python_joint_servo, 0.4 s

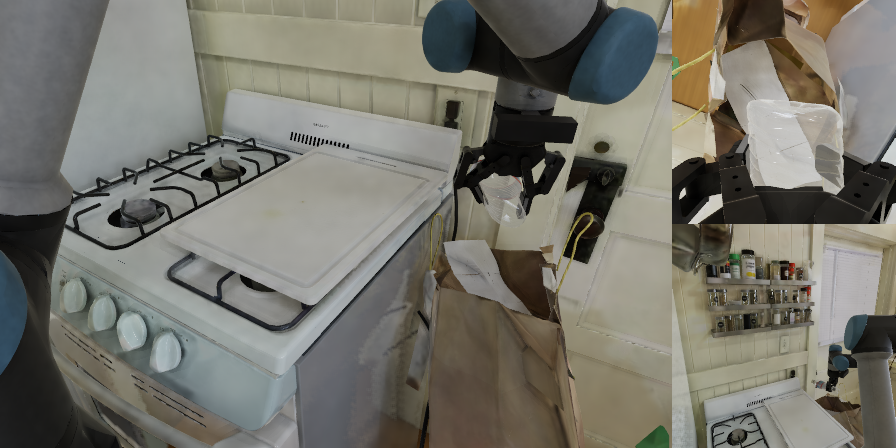R joints -223 -61 97 -126 -90 125, 550 -321 74, 1 0 -100, -21 98 0, 48. Camera -89 -296 394, 80 30 -51, 35 -94 0
arm.servo_j([-3.885, -1.069, 1.700, -2.202, -1.564, 2.189])
arm.gripper.move(0.048)

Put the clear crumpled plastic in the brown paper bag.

arm.servo_j([-3.907, -0.939, 1.812, -2.488, -1.502, 2.168])
arm.gripper.move(0.010)
